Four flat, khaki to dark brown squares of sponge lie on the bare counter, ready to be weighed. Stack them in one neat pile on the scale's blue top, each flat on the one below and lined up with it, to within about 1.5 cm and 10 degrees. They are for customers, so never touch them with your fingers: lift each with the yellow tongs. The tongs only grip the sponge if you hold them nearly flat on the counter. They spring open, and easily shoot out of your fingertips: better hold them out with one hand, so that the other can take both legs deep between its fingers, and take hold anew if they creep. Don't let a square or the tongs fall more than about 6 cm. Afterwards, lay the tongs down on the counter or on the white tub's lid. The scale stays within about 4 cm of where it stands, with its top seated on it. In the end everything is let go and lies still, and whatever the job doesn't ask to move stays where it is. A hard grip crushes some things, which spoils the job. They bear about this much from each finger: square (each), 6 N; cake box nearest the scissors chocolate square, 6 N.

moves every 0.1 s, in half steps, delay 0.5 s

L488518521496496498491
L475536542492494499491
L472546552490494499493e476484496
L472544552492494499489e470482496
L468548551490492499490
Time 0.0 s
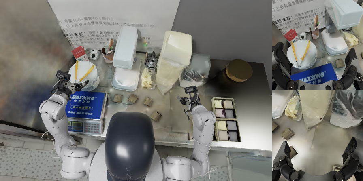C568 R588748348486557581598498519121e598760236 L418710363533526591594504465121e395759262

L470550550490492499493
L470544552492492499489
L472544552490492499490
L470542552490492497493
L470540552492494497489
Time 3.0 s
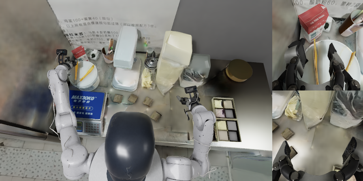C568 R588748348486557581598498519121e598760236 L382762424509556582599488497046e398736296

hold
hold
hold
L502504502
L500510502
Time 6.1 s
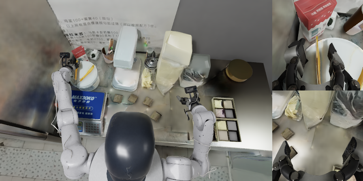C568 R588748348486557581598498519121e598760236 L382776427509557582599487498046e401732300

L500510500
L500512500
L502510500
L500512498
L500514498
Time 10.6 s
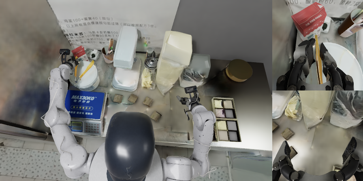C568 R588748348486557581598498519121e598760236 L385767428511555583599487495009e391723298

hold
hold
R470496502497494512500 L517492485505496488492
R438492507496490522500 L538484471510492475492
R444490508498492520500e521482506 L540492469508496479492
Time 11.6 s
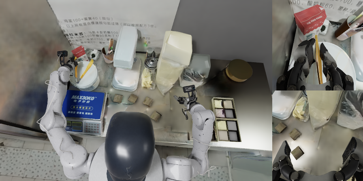C568 R580747348476556579597508523121e598760238 L386764424512550586597477500009e385726291

R448494506495490518500 L538490469508496477492
R446494506496490520500 L538494469508496479492
R434490509496490526500 L546486467510494475492
R442492508496490522500e497500516 L540494469506496477492
R442490508496490522500e499496518 L540492469508496477492
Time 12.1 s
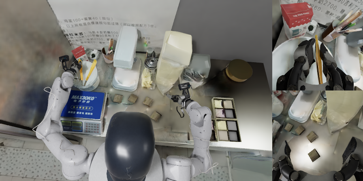C568 R565744350458553574591528531121e601757241 L396761418517540590590457502009e379731282

R438492509496490522500 L542486467510494473492
R444494506496490520500 L542492471508498477492
R440492506496490522500 L544494471508496477492
R432488509496490526500 L548488466510494473492
R442490506496490522500 L546492468506498477492
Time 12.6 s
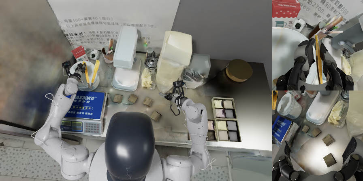C568 R551742351442546568580546537121e599758246 L406757410520528594579439502009e377736273

R442490506496490522500 L542492469508496477492
R432490509494488527500 L544486467510494473492
R440492506496490522500 L544494471508496475492
R440490508496490522500 L542490471508496475492
R432488507496488526500 L546486467510494473492
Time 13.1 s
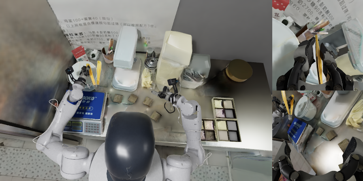C568 R536741353429535561566562542121e593761251 L416753403520515597564424499009e378742266

R440492506496490522500 L544490471508496477492
R440490506496490522500 L542490471508496475492
R432486507496490526500 L546484467510494471492
R442490506496490522500 L542490471508496477492
R440492504496490522500 L542490471508496477492
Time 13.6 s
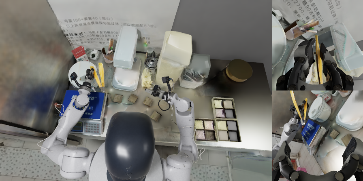C568 R521738355418522552549575544121e585765256 L425749396516503599547412495009e382749261

R432488509494488527500 L546486467510494473492
R440492504494490523500 L544490471508498475492
R442490506496490522500 L542490471508496477492
R440488506496490522500 L538488471510494477492
R440492506496490520500 L544490471508498477492
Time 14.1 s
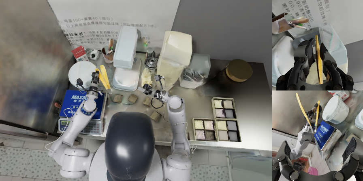C568 R507736356411507545529585545121e574768260 L435746389511492599529405489009e390757256

R466492503499494512500 L525496484503498486492
R474496502497496510500 L521494486503498488492
R472494504497496512500 L519492485505498490492
R470494504497494512500 L521494484505498490492
R474494502499496510500 L517496487503498490492
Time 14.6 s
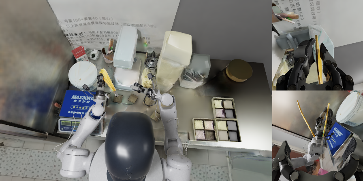C568 R492734358407490537508590543121e563769263 L444742382504482598509402481009e399763253

R480496501498496506500 L515498489503500492492
R484498501498496506500 L511498491502500494492
R486498503500498506500 L510498493502498494492
R486498501500498506500 L512498493502498494492
R484496501498498504500 L512498493502500494492
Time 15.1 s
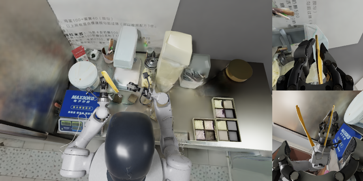C568 R485733358407482533497591541121e558769265 L449740378499478598500402478009e405766252

R486496501498498504500 L510498493
R492498501 L506500496
L504500498
hold
hold
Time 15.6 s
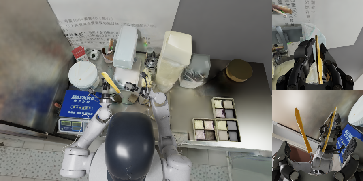C568 R482732359408478531492591540121e555769266 L451740377497476597495403476009e408767251

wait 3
R477498492
R459498483
R454500477498498502500
R475500486
R479502492
R477500494
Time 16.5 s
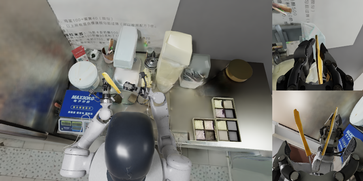C568 R480732359408476531490591540121e553769266 L452740376497476597494403476009e409768251

R475500492
R481500493
R486502495
R488502497
R488500497
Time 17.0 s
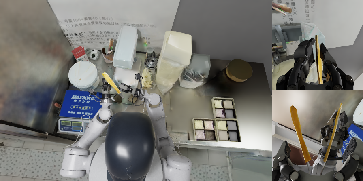C568 R472732356408476531489591539121e550769264 L452740376497476597493403476009e409768251

R486500499
R490502499
R496502500500500498478
R502502500500500498478
R504502500500500498475
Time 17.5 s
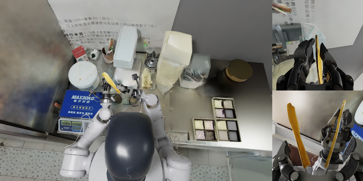C568 R468731355408475531489591539121e548769264 L452740376497476597493403476009e409768251

R504504500500500500486
R504504500500500500486
R504504500500500500489
R504504500500500500491
R502502500500500500494
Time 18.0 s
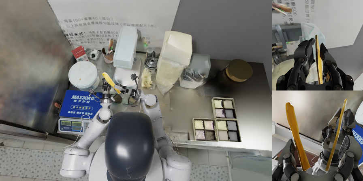C568 R467731355408476530489591539100e547769264 L452740376497476597494403476009e409768251

R502502500500500500495
R502500500500500500495
R502500500500500500505 L500500500502498500540
L498500500502498500540
L498500500500500500534
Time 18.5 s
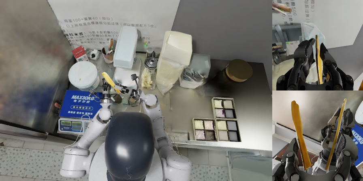C568 R467732355408476530489591540088e547769264 L452740376497476597493403476009e409768251

L498500500500500500514
hold
hold
hold
hold
R528508496500500498500 L485504481
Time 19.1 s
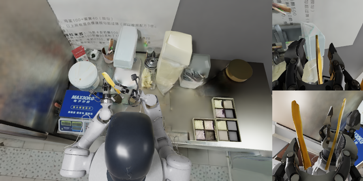C568 R467732355408476530489591539087e548769264 L452740376497476597493403475048e409768250

R556518494502500496500 L469508462
R574526496 L460512453
R548518498 L474510468
R542526501505502490500 L468500480498500504500
R548536498511500483500 L457488485499502508500
R562546503512502479500 L445482486499502510500
R542532505509502485500 L463488491498500506500
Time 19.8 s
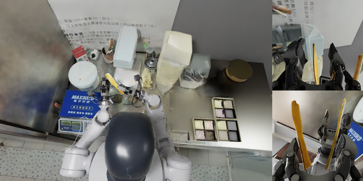C568 R474734354407477530490591540087e551770263 L448740371497475597493403475049e405767246

R543534507509502485490 L466482503499500508500
R548542504511502483490 L463474513499502512500
R561552507511502481495 L451464518501502516500
R540536505507502485500 L469476510501502510500
R543536507507502485500 L467476513501502510500
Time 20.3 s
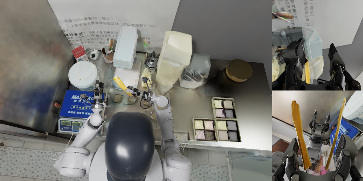C568 R486741353406484529499589546087e560771261 L439739367499476597498403476049e396762240

R550540504511500483495 L463472517499502512500
R563550507510502479505 L451464520499502514500
R543534507507502485500 L469476512499502508500
R540532505507502487490 L467474513501500510500
R548540504511502483490 L463472517499502512500
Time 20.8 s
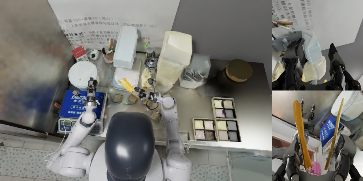C568 R497750354404494528511584553083e568770260 L430733369502476597507403476049e388757240

R563550505512502479495 L451464522499502514500
R542536503507502487500e538486495 L467478513499500508500
R542536497507502487500e539488489 L467478513499500510500
R547546486511500481495 L461474517499502512500
R559554486510502477505 L449464522501502514500
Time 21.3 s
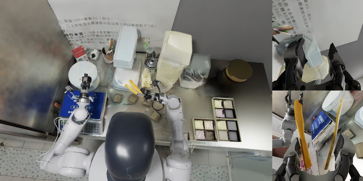C568 R508759354404504529522576561079e574768259 L421726373507477597516404477049e382751241

R539536491505502486500 L467478515501502508500
R535528479507500485490 L486490505
R539534465511500483490
R549544456512502479495
R532530470507502487500
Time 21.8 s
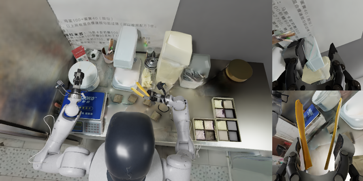C568 R520769353406515530533566568078e583766256 L411719378511479597526406477049e376745243

R530528468507500487500
R537532461511500483500e528490452
R544540451511502481500
R530528466507500487500
R530530466507500487500
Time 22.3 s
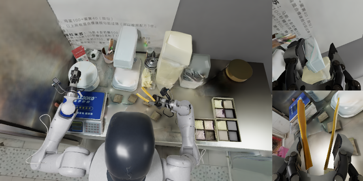C568 R530778346409526533542555572074e589765247 L408717379511479597528407476049e374743244

R537532459511500483500
R544540449510502479500
R528528466507502487500
R528526466507500487500e517482459
R535532459511500483500e518478450
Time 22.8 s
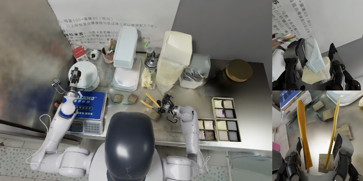C568 R538785337413534536548543576074e594764236 L409717379512479597528407476049e374743244

R544542447510500479500
R527528462505500490500
R526526466505502490500e507482459
R535532461511502483500e510474451
R540540449511500481500
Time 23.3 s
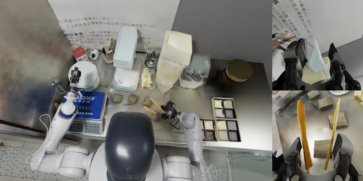C568 R547792328418542540554529579074e596761225 L409717379512479597528407476049e374743244

R527528462505500490500
R522522470503500492500e514474471
R522520472505500490500e516472475
R522522472505500490500
R516516477503500492500
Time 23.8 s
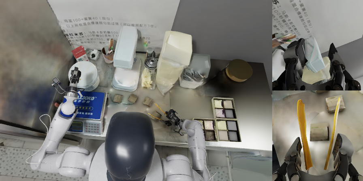C568 R556800318425550545557514581074e597757213 L409717379512479597528407476049e374743244

R511512483504500496500e519472487
R509508487504500496500e532464494
R509514483500498494500
R507512485500498496500
R505508490502500496500e526468500
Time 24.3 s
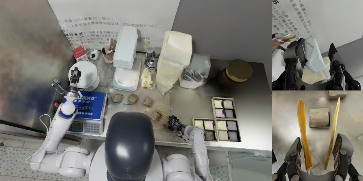C568 R562806311430554547558504581074e599752206 L409717379512479597528407476049e374743244

R507506491e534460503
R505510484500496496500
R501508492
R502506498e508488503
Re508490503
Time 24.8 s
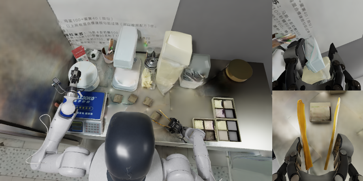C568 R564807309432555549559500581074e602747203 L409717379512479597528407476049e374743244

R502502498
hold
hold
hold
R498506500502502502500
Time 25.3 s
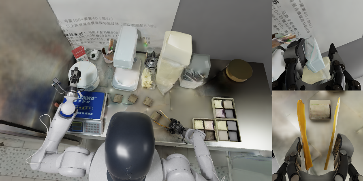C568 R565808308433555549558498581074e606742204 L409717379512479597528407476049e374743244

R496510500
R494512502502502504500e519484517
R494510506504500506500e528476524
R496514500502498504500
R498514502
R496510506504500504500
R496506506504502504500e513490517
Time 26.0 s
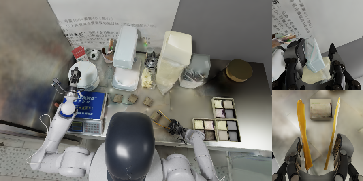C568 R565810307433554550559498581074e606742204 L409717379512479597528407476049e374743244

R498510504e517484519
R500512498
R500514500
R500506504
R500506504
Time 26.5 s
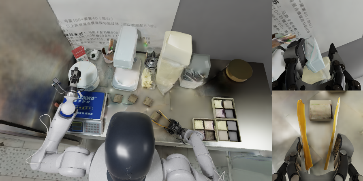C568 R564812308431550552559498580074e609740207 L409717379512479597528407476049e374743244

R500508502e507496514
R500512502e509496515
R500508502
R502508504
R502508504
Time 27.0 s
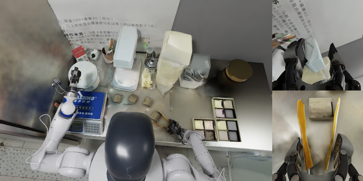C568 R563815308431550552559499580074e611739210 L409717379512479597528407476049e374743244

R500510502
R498510502
R500512500
R500500500
R500500500500500500500
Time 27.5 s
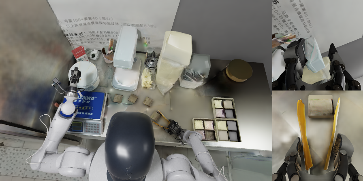C568 R564817308431550552560499580074e612739211 L409717379512479597528407476049e374743244

R500500500
hold
hold
R500496498493500492507
R502492496487498485500
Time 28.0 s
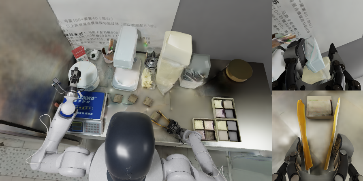C568 R563818309430549553560498580074e611740212 L409717379512479597528407476049e374743244

R502492494491496489490
R498492500
R498498500500500500482
R498496500502500500482
R498496502502500500482
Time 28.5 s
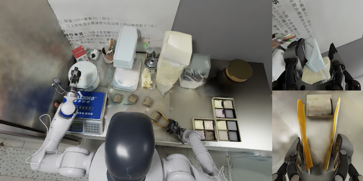C568 R563818309432553551560499580074e612740212 L409717379512479597528407476049e374743244

R498496502500500500482
R498498502500500500491
R500496502502500500491
R500450502502500500491
R500404500
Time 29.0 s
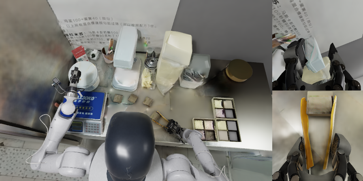C568 R564817308433556549559499581064e613737212 L409717379512479597528407476049e374743244

R498428498
R497482492
R501506492
hold
hold
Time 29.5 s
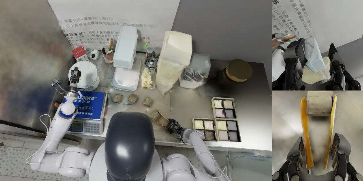C568 R564810309434555550560499580064e614734211 L409717379512479597528407476049e374743244

hold
hold
R463478517
R426454536498498500490
R403434543500494502490
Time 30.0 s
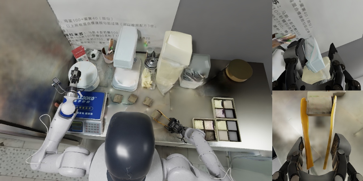C568 R563805309434556550559498581064e617729211 L409717379512479597528407476049e374743244

R405432547502494500490
R405432547504494500490
R403430549504494502490
R403430549504496504490
R402426551504496504490
R411438541504496504490
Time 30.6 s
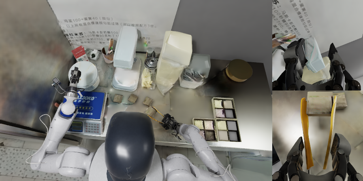C568 R550797315434557548559500581064e617731216 L409717379512479597528407476049e374743244

R418450534506496504490
R426462526
R451474516
R446484508
R436498505500498500490
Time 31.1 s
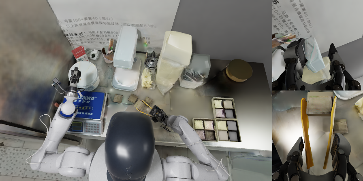C568 R529783325433558546556500583064e612744228 L409717379512479597528407476049e374743244

R418496502
R446496504
R446498502500496502490
R436502505
R420500502
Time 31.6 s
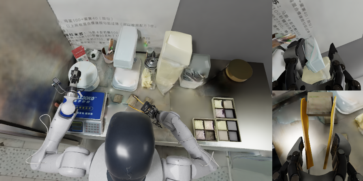C568 R514778329432557546555499583064e604755238 L409717379512479597528407476049e374743244

R446498502
R446498502
R436502505500498500490
R418500500
R446498502
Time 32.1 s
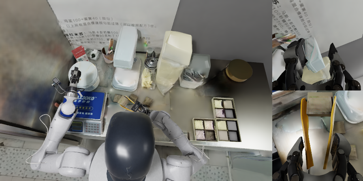C568 R499778330431557545554499584064e594762246 L409717379512479597528407476049e374743244

R446498502
R436502505500498500490
R420500500
R446498500
R446500500500496500490
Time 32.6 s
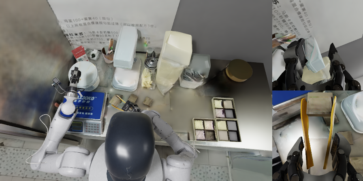C568 R484778330430556544553499585064e582767252 L409717379512479597528407476049e374743244

R436502503
R422500502e433506521
R446498500
R446500500500498502490
R436502503
